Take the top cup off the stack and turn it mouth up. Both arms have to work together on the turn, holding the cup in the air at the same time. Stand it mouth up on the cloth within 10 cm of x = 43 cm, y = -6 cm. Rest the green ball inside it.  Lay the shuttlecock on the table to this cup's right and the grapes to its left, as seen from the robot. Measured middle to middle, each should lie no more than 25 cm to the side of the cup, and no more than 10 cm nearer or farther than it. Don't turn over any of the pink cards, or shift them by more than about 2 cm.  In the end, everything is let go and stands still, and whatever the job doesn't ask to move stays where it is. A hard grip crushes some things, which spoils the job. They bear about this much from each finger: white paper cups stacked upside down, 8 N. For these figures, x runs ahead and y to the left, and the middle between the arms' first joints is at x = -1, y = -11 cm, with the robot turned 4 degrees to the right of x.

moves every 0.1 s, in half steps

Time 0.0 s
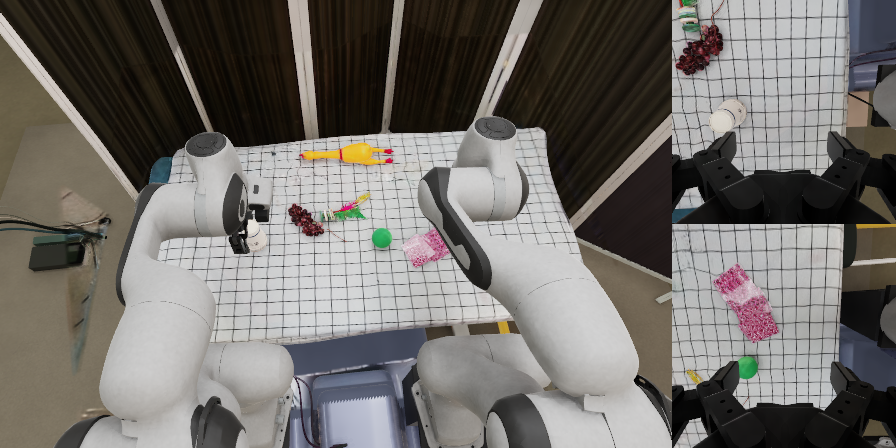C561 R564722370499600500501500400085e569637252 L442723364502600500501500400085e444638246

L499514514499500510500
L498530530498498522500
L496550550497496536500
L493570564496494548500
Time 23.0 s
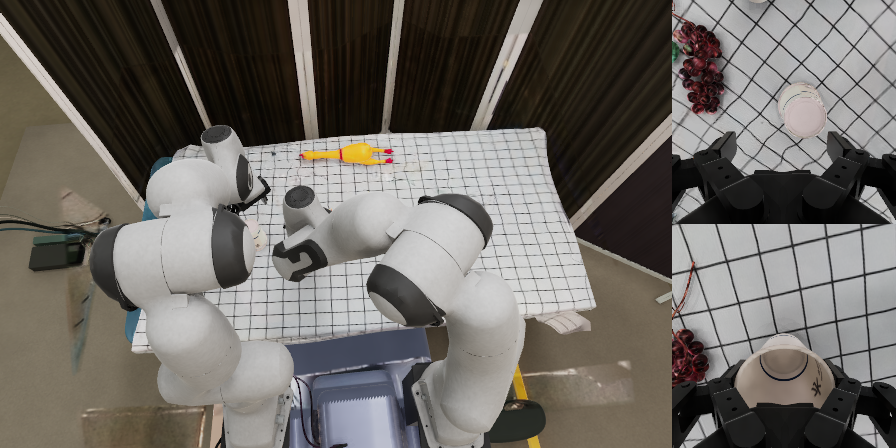C561 R473783375497600500482500402068e532642312 L432764406505600498425503434085e440634310

R517522507501498492500 L485508511503518512500
R515518507500498494500 L489506507501514508500
R515514507500498494500 L492502505501510508500
R515512507500498494500 L492500505502508506500
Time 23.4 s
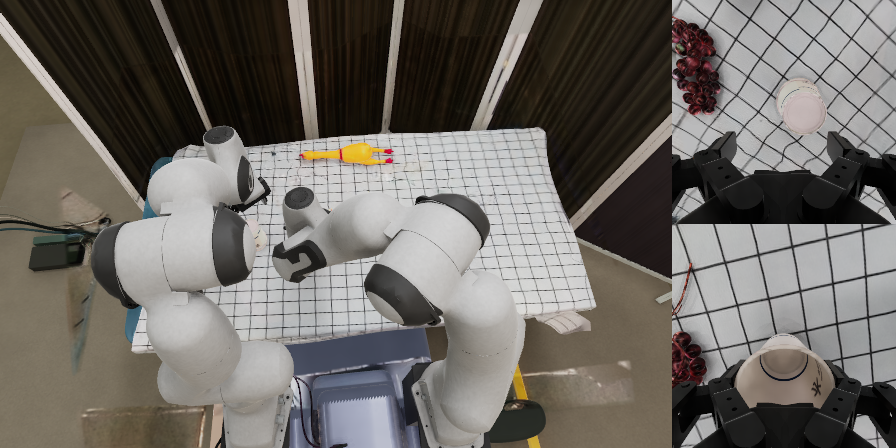C561 R473784375498600500482500402068e531642312 L432765406503600499423502436085e440634311

R515510507500498494500 L492500505502506506500
R515510507500498494500 L492500505502506506500
R513510507500498494500 L494500506502506506500
R510506505 L494500504
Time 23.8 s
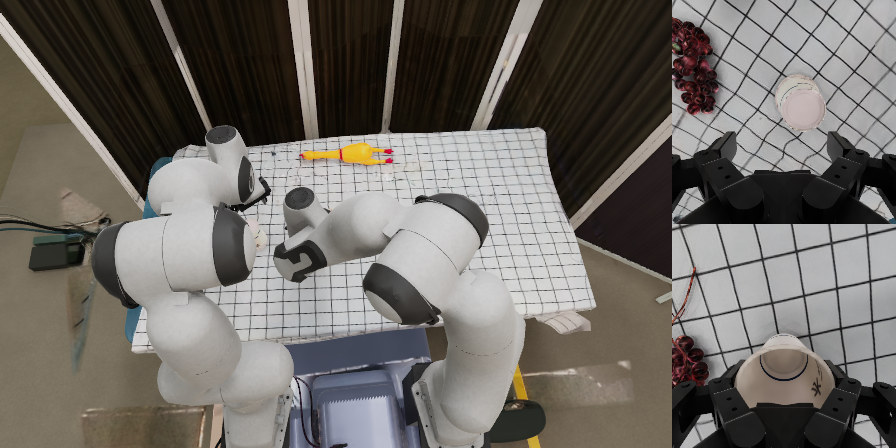C561 R475785376500600500482500402068e531643313 L431765407501600499421500439085e440634311

R504504502 L496502502
L496502500
hold
R500496498
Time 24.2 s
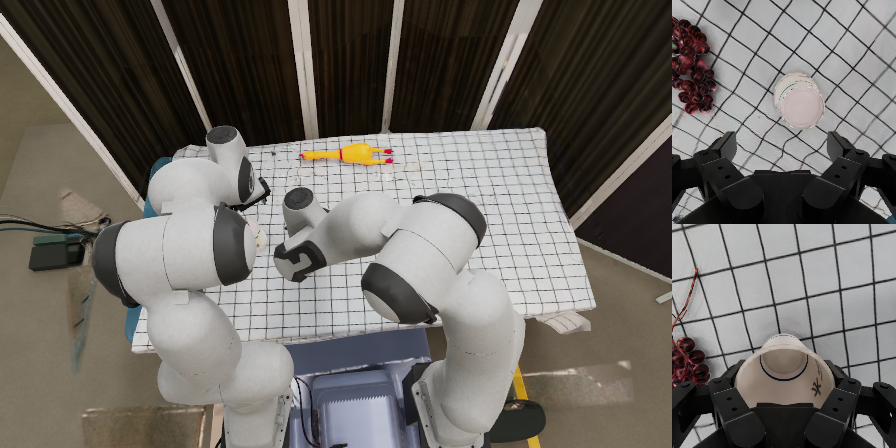C561 R475786377501600500483500402068e530643313 L431765407500600499420500439085e440634311

hold
hold
hold
hold
hold
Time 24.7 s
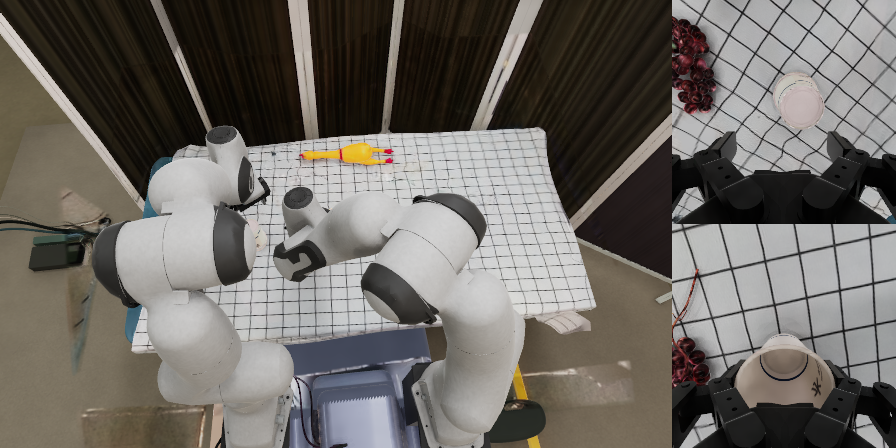C561 R475786377501600500482500402068e530643313 L431765407500600499421500439085e440634311

R500498498500498502517
R500498498500498502517
R500498498500498502515
hold
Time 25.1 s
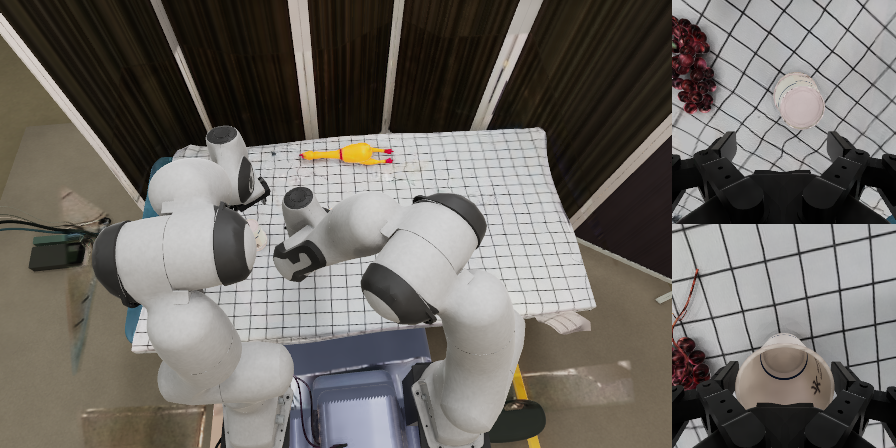C561 R475786377501600500482500402085e530643313 L431765407500600499421500439085e440634311

R502486496
R502474496
R507444493
R509418491
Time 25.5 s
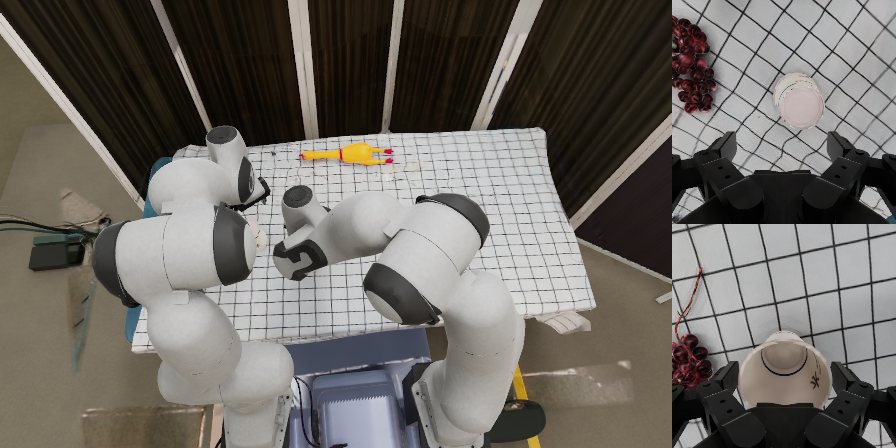C561 R475783377501600500484500401085e532642312 L431765407500600499421500439085e440634311

R512400495
R514392501500498500500
R522418528500494500500
R526446552500488500500
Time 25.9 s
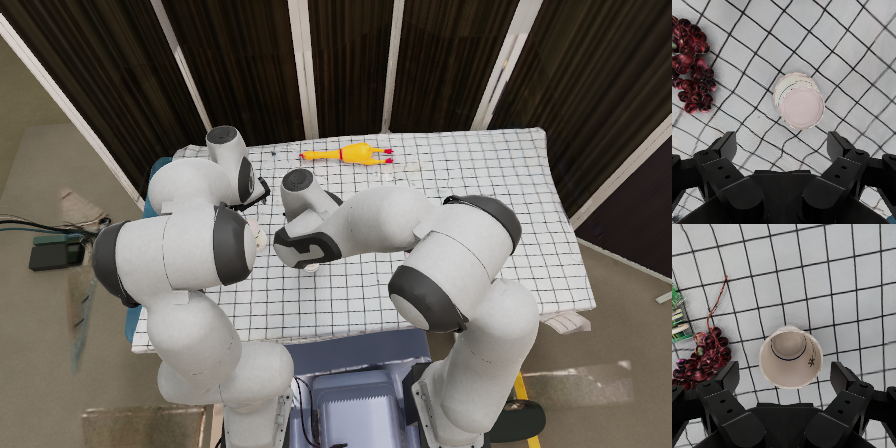C561 R476768379500600501486501401085e540637309 L431765407500600499421500439085e440634311

R527472568500486500500
R529498585500480500500
R529514593498478498500
R526524598498478498500
